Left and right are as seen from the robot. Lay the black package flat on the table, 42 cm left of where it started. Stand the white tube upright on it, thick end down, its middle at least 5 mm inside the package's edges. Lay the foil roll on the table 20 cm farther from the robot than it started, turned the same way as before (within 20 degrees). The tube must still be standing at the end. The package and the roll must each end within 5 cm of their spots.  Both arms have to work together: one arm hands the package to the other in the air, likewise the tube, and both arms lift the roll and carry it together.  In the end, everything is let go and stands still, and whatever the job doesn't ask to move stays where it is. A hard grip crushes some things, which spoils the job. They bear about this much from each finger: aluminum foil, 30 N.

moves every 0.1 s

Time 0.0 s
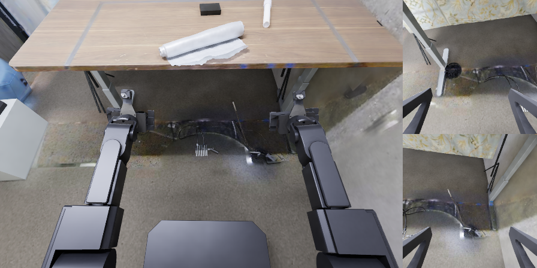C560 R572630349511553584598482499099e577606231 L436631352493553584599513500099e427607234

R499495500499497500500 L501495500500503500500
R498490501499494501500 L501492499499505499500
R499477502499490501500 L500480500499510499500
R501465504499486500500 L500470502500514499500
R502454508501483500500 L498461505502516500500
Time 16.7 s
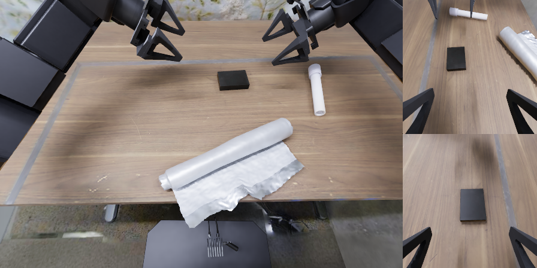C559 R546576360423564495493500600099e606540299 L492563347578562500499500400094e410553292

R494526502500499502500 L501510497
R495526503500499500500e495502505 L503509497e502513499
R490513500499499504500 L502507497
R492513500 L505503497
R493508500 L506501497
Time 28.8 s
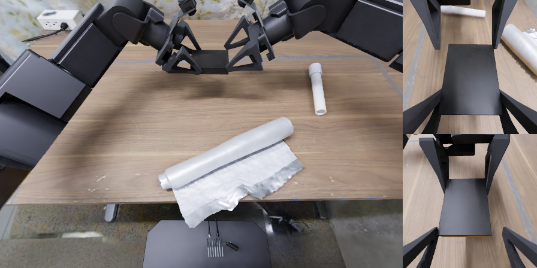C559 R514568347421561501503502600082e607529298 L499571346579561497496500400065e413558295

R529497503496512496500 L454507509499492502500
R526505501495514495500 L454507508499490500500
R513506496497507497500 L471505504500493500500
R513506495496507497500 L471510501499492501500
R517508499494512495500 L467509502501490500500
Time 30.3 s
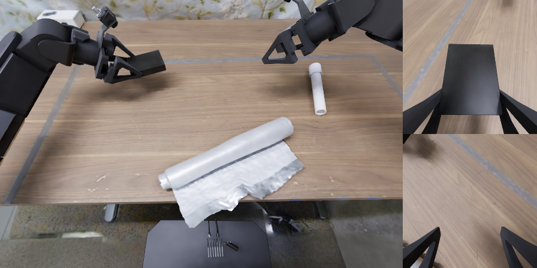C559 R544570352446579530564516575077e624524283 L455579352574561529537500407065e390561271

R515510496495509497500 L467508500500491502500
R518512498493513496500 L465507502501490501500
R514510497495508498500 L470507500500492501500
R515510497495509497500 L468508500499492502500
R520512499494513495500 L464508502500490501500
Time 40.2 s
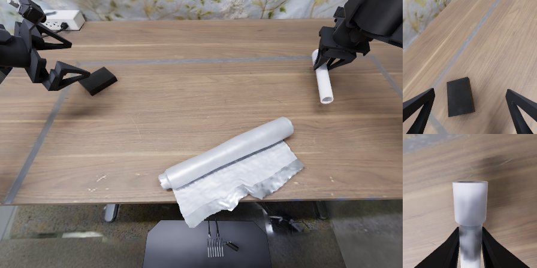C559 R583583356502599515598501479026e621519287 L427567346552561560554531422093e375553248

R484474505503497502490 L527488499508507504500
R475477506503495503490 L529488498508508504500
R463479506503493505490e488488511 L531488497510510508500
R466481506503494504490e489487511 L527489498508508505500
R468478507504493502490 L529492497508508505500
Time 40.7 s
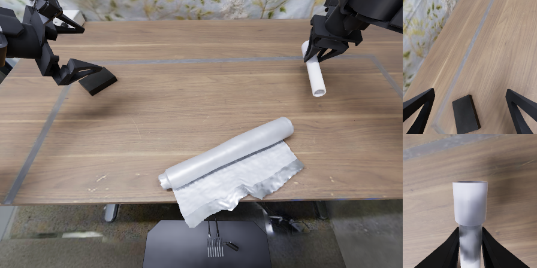C559 R573577356495599515599507484026e618516290 L438560344553558562540548422093e377555252

R465482505502494504490 L531495498510509509500
R469484504502494504490 L529493498507508504500
R466481506503494505490 L529494497508509504495
R464478506503494506490 L530497497510510508495
R469480506503495504490 L528496497507508504500
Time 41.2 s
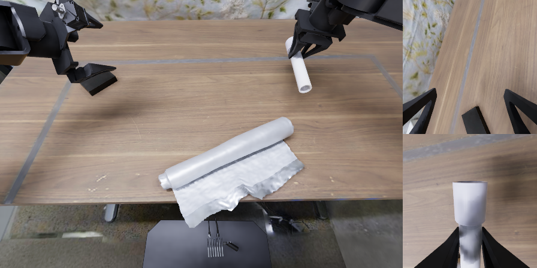C559 R560575357488598514599513491026e614516294 L450558343555555563522563425088e380557257

R467480505503494504490e487488510 L530495496508508505500
R465478505503494505490e486488510 L530497497510509509500
R474479507504495502490 L529495496507509504500
R469482506503495504490 L529495497507508505492
R465481505502495505490 L529497498510509509492
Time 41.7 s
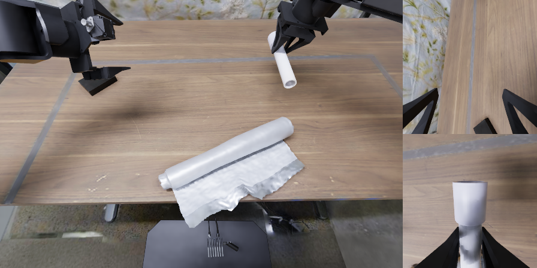C559 R547571357480597513598520498026e609515298 L460556341555554564504574433081e384559263

R471482506503495504490 L528495497508509504500
R470482506503495504490 L530495495507509504500
R469479507502496506490 L529497497510509509500
R473481507502496505490 L528494497508508505500
R470481506503496504490 L529494495507508504493
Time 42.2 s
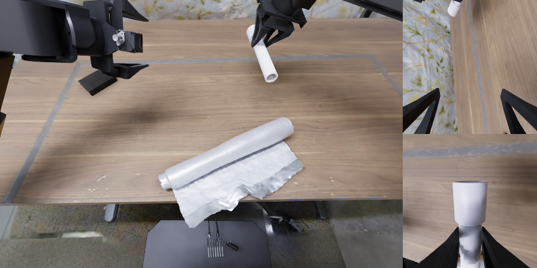C559 R534568358473596511596527506026e602515302 L471554339558552563487582445077e390560271

R468481506502496505490e483491509 L530497496510509508493
R472481505502496504490 L529495496508508505500
R472479507504496503490 L530494494507509505500
R470479508503496505490 L531496496510510508500
R474482506502496504490 L527494497508508504500
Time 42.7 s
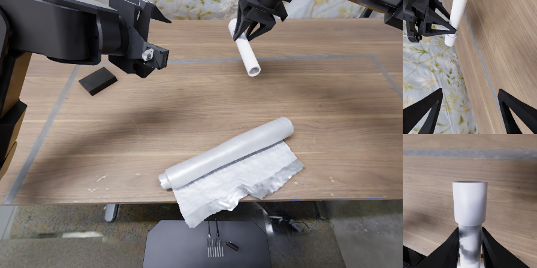C559 R521564359465593509593533512026e595515306 L483552338560550563470587460072e395560279

R472481505502496504490 L529495493507509505493e510493518
R472481506502497505490 L526497496508508508493e509487520
R473480506503497504490 L524494496508508506500
R475482504502496503490 L523496496507507504500
R480483505502497503490 L521499496505506504500
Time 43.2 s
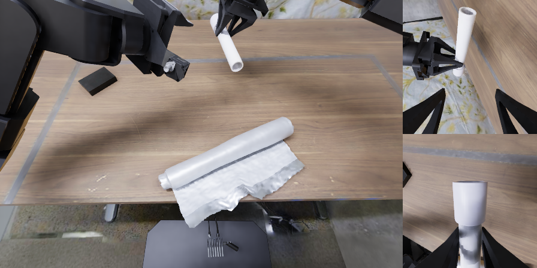C559 R511562360460591506591538518026e589515309 L492551336562549561457586474065e399555286

R482482506503498503490 L520496497505506504500
R484482504503498503490 L516496498505504503500e506489513
R485483503502498503490 L514498498504503502500e503489510
R488484503502499502490 L510500498503503503500
R489485504502499502490 L508499500503502502496
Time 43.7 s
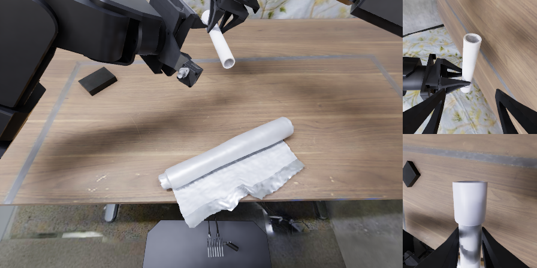C559 R506560360457590505589541520026e586515310 L497550335563549560452585481064e401551290

R488485503503498502490 L508498500503502502500
R487484503503498502490e492487502 L510499499503503502500
R488485503502498502490e492487502 L511497499504503502500
R493485505503499500490 L510499498502502501500
R496489504 L507499499
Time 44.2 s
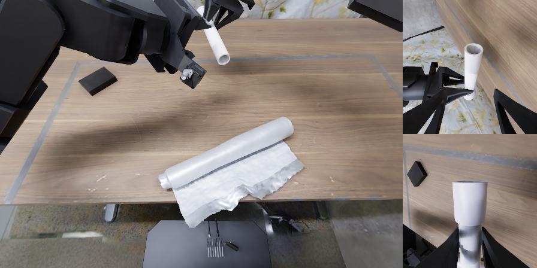C559 R503558361454589505587544521026e584514311 L499549335563549560449585485061e402550291

R496490502 L506499499e502498503
R496490502 L505499499
R496490502 L504500499
R496490502 L503501500
R497491502 L503501500
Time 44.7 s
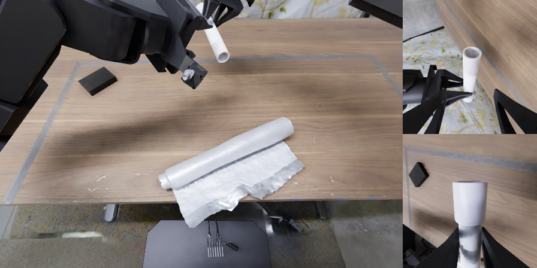C559 R502557361454589506587544522026e584513311 L499549335563549560448584486061e402549292

R498496501 L503501500
hold
hold
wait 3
L505505505
L510509509501501500500
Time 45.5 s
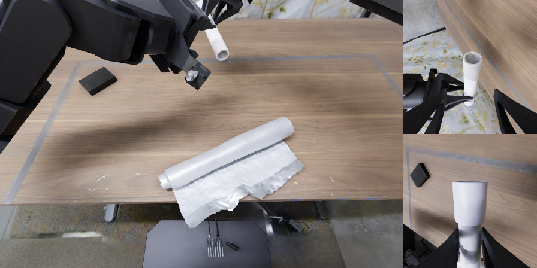C559 R502555361454589506587543522026e584512311 L502549335564548560449585488061e403549293

L513513512500501500489
L510515513499500501489
L508513512500499501495
L506510510
L505508508
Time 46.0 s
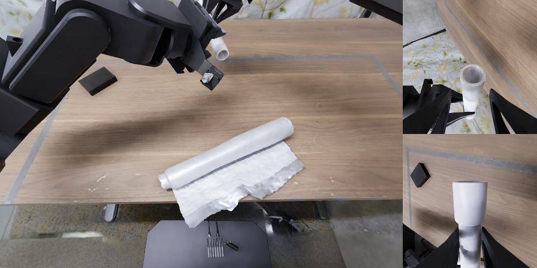C559 R502555361454589506587543522026e584512311 L507553340565547560448585489049e407550295

L502506507
L502506506
L502506507
L503507507
L502506506
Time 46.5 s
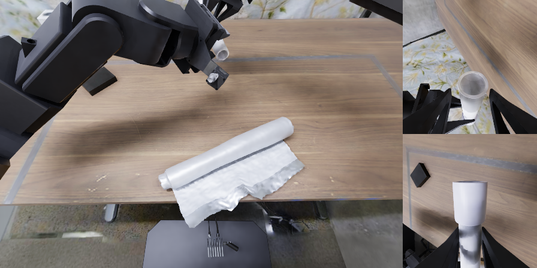C559 R502555361454589506587543522026e584512311 L509555341565547560448585489049e409550296

L500505506
L500504505
L499503505
L500503504
L499502504500499500467
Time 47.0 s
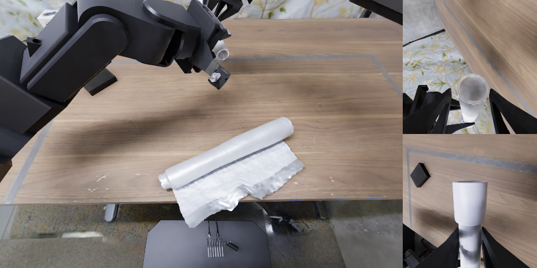C559 R502555361454589506587543522026e584512311 L510556342565547560448585489042e410550297

L498503503500499500467
L498503503500499501482
L498503503500499501491
L499502503500499500491
L499502502500500500491
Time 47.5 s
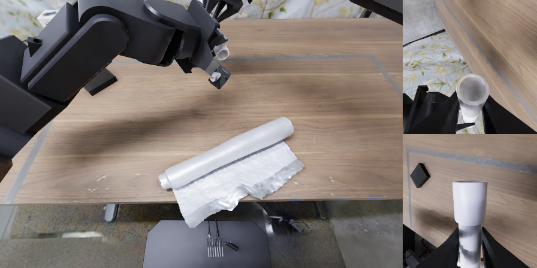C559 R502555361454589506587543522026e583512311 L510556342565547560448585489026e410550297

L498503502
L498503502
L498502502
L498502501
L498502501
L499502500
L500502500
L500502500
L500502500
L500502500
L500502500
L500502500
hold
L500502500
L500502500
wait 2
R500501500500500500531
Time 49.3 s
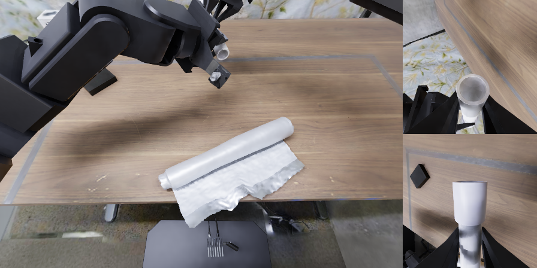C559 R502555362454589507587543522030e583512311 L510556343565548559448585489026e410550297

R500501500500500500531
R500501500500500500521
L501498498
L501498498
L500499498
hold
R503495499
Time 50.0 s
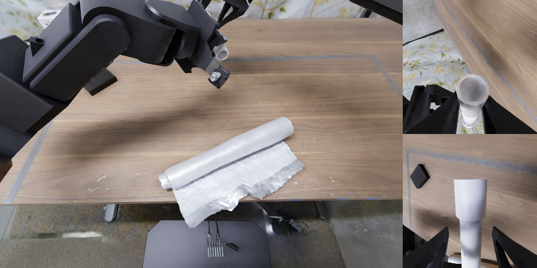C559 R502555362454589507587543522055e584511311 L510557343564548559448584488026e409550297

R506488499
R514482495502497500500 L490498501499499499490
R521480493503495500500 L481496504498498498490
R527491490504493500500 L468493508497496496490
R526502489506491500500 L463493509496495494490
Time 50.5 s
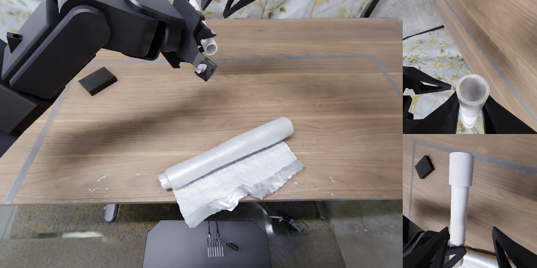C559 R506547357453588506584542534055e590507308 L502554345564547560451586485026e404549294

R519508488505492500500 L468494508496496495490
R520513485504490500500 L470498507493494493490
R523518481506486499500e529507486 L469499507490492490490
R528524479505486499500e532509483 L464501510489490489490
R529526478505486498500 L463502511489489488490
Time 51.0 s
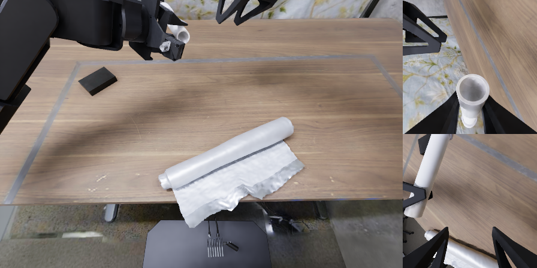C559 R513549349452587505571536560055e601508302 L489551347566546560467589468026e394550285

R526524478506486499500 L466502510489489487490
R525525476505485499500 L467503508488489487490
R526524476505485499500 L465502509488489488490
R526524478505486499500 L465501510489489488490
R526523477505486500500 L465502510489488488490
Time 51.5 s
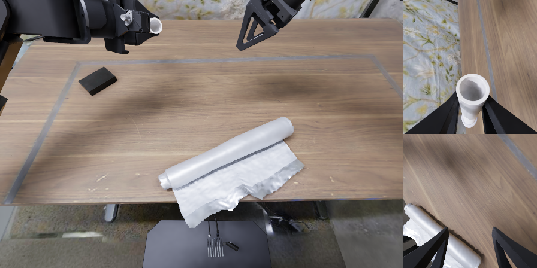C559 R522555338450587503548525584055e613512295 L475550350566543561494585447026e389554275

R526523477505486500500 L465504508488489488490
R526523477505486499500 L465503508488490488490
R525523477505486499500 L464502509488489488490
R524523477505486499500 L464502509489488488490
R525523476504487499500 L465504508489489488490
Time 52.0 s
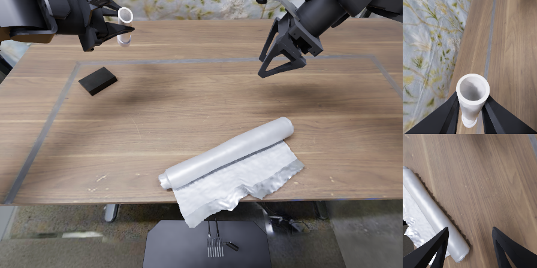C559 R531561327450587500520512597055e621515287 L461549352565542563521570432026e384554268

R525522476504487499500 L465504507488490488490
R525522476505486499500 L464503508488489488490
R525521476505486499500 L464502508489489488490
R524521476505486500500 L465504507488489488490
R523519477505486500500 L464504507488489488490
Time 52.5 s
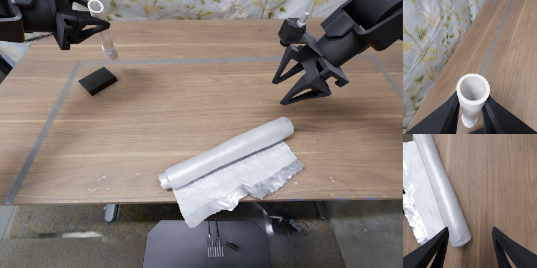C559 R539567317451587497493499600055e627517280 L448549354564541565543550425026e380553262

R523518477505486499500 L464503508489489488490
R519518481506486500507 L464503507488489488490
R516520483505487500507 L464503506488489488490
R510523488504488500515 L464504507489489489490
R505521493504490500512 L467505507490490489490
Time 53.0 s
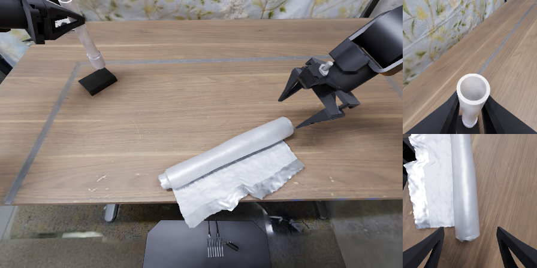C559 R546575309453588494462486592070e630521275 L432549358562541567565521427026e376550257

R502516497501495500506 L476504505493493493490
R501510499500498501500 L481507504495495495490
R500509500 L484508504495495493490
R501509499499500500500 L483510505495495494490
R502510499 L485509504495496495490
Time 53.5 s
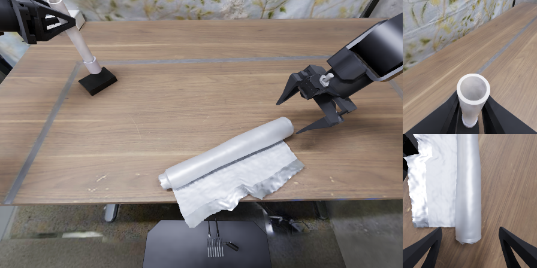C559 R546577308453588494458484589073e630524275 L426551360561542568572508431026e376550256

R501509500499499500500 L487506503496496496490
R501508500 L491504502498497497490
R501508501 L492505502498498497490
R502508501 L491507502497497497490
R503508501 L490508503497497496490
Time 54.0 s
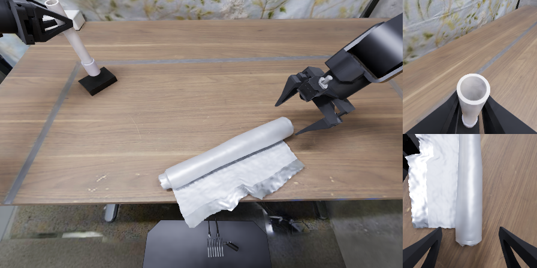C559 R546578308453588493457484589073e630525275 L423553361560542568574503433026e376550256

R502506501 L492507502498498497490
R501503500 L493505502498498498490
R501502500 L497503501
R501502500 L498502500e502506500
R501502500 L498502500
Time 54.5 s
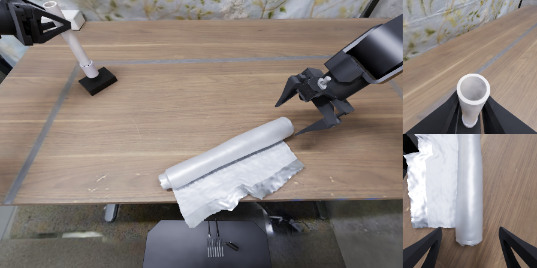C559 R546579308453588493457484589073e630525275 L421554361559543568575502434026e376550256

R500502500 L498501501
L501504501
L502503501
L502503500
hold
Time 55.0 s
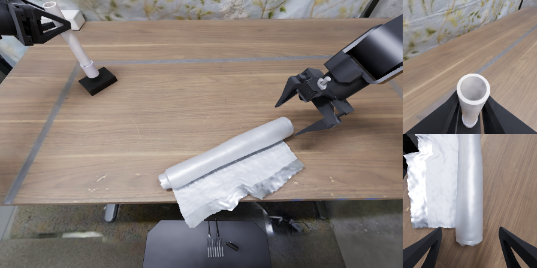C559 R546579308453588493457484589073e630525275 L421554362559543569576500435026e376551256

hold
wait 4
L500504500
L499507500500500499490
L499508500
L498510501
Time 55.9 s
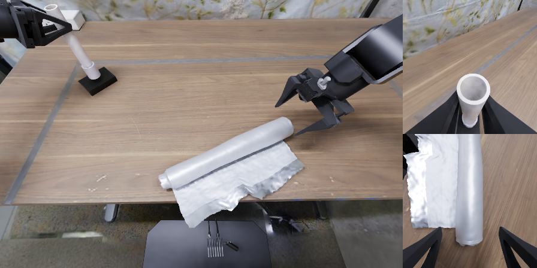C559 R546579308453588493457484589073e630525275 L421555361560542568576499434026e376551256

L498509501499499500490
L498509501
L498510501
L498510501
L497510500
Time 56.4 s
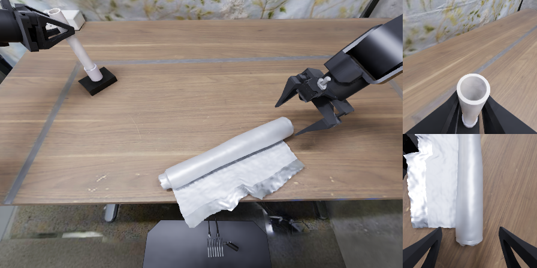C559 R546579308453588493457484589073e630525275 L421558362560542568576498435026e377552255

L498511500
L498511501
L498509501
L498512500
L498515500
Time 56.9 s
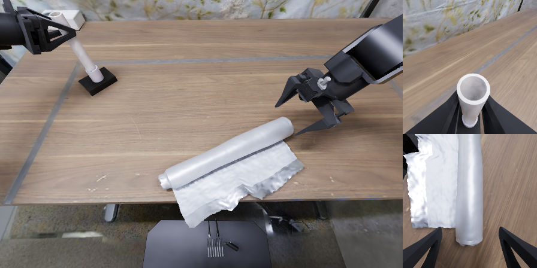C559 R546579308453588493457484589073e630525275 L421559362560540569576499435026e377553255

L498515500
L500500500500500500490
L500500500
L501502500
L501502500
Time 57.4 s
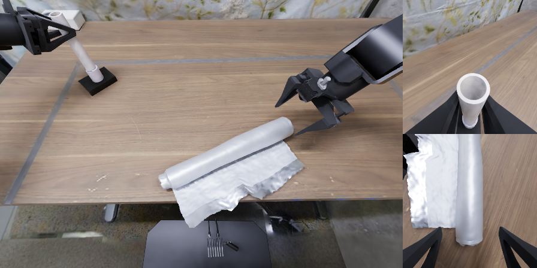C559 R546579308453588493457484589073e630525275 L421559362560540569576499435026e377553255

L501502500500500501540
L501502500500500501540
L500503500500500500530
L500503500500500500510
L500503500
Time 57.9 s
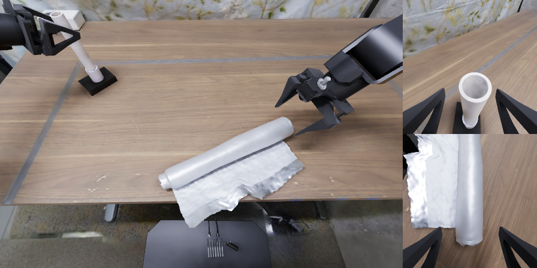C559 R546579308453588493457484589073e630525275 L421559362560540569576499435066e377553255

L500502500
L500502500
L500502500
L496502494
L491502489
L484501478499500501507
L477494470500500502507
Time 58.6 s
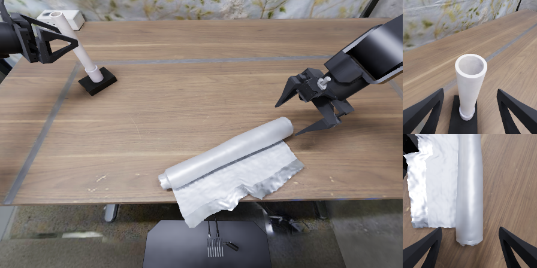C559 R546579308453588493457484589073e630525275 L419561358561540568576496435069e376553252

L480493475
L489495473499501503500
L497496466499503502500
L496498462498503504500
L504498464497503505500
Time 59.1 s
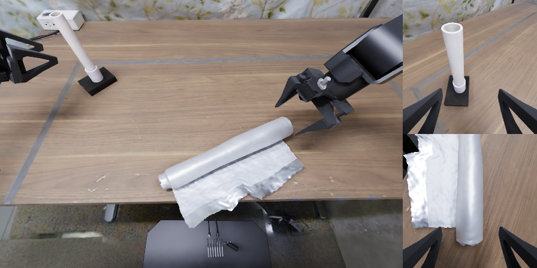C559 R546579308453588493457484589073e630525275 L413561342560545566574498433072e369544236

L513498466497504505500
L518498468498505504500
L523499474497505505500
L530500478496505506500
L536499478497507505500e499498499
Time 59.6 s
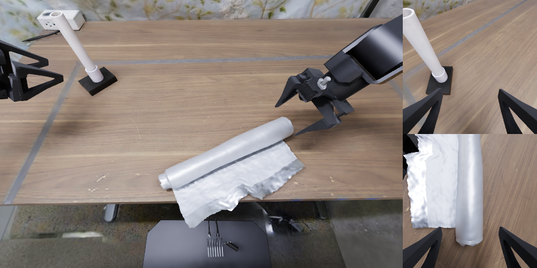C559 R546579308453588493457484589073e630525275 L422562329560554560571499430072e366537229

L537503477496507506500e500501501
L537504479496506505500
L540503479496507505500
L528501486498505502500
L528498487500506502500
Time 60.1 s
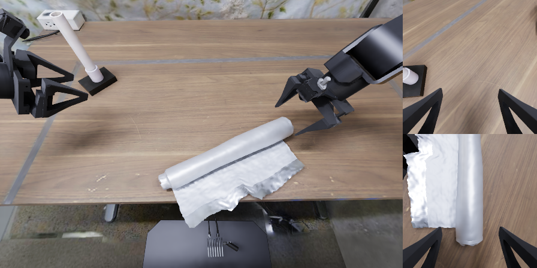C559 R546579308453588493457484589073e630525275 L436565320558564550566499425072e367539231

L529504485497505505500
L539503481497507504500
L528500487499505502500
L526500486499505502500
L528503485497504505500
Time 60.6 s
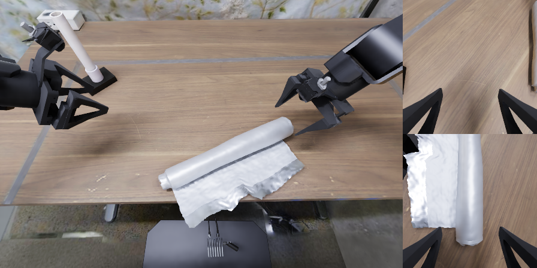C559 R546579308453588493457484589073e630525275 L448568314555572543563498422072e369544236

L539502481497507504500
L529499486499506501500
L526500487499505502500
L527504485497504505500
L540501480498507502500
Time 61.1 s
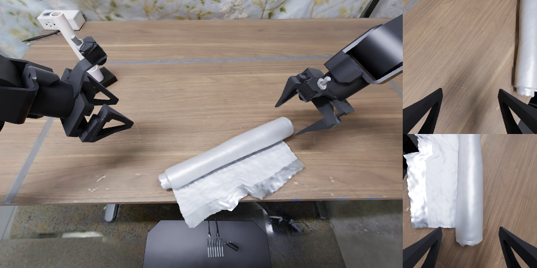C559 R546579308453588493457484589073e630525275 L460570307552578535559497419072e373552245

L527500485499506501500
L525500486499505502500
L526504485497504505500e512503532
L540502479497508502500e518505542
L523501485499506503500
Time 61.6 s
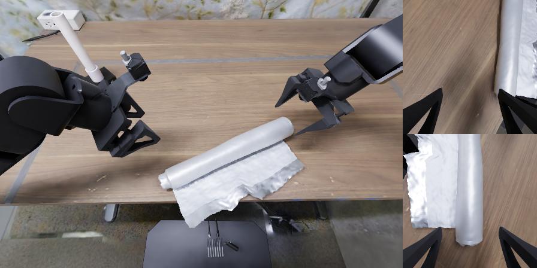C559 R546579308453588493457484589073e630525275 L474572300549583527554496416072e381558258

L525501485498505502500
L526504484497504505500e522503538
L538501480497508502500e528502546
L521501487499506504500
L519505489498505503500
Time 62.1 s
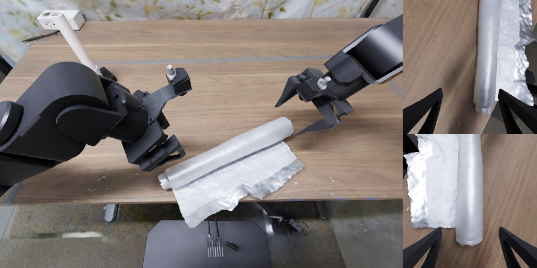C559 R546579308453588493457484589073e630525275 L487574293545587519548494412072e392561275

L517508491498503503500e516494526
L520506491498504502500e516489529
L511505494499504504500
L511505494498504502500
L508505497499502502500e508488517
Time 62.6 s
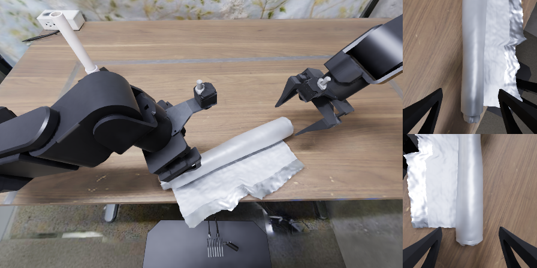C559 R546579308453588493457484589073e630525275 L494577288543589513544491411072e400559284

L506505499499501502500e504482518
L502505500499502504500
L503508499498501503500
L505508500498501502500e505487513
L504508500e503481514
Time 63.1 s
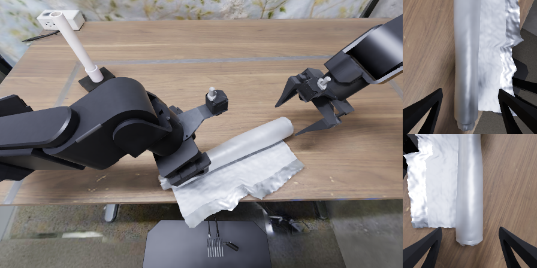C559 R546579308453588493457484589073e630525275 L497579287542590509542490410072e402555289

L499504504501501503500
L497504502
L497504501
L497504501
L497504501
L497504501
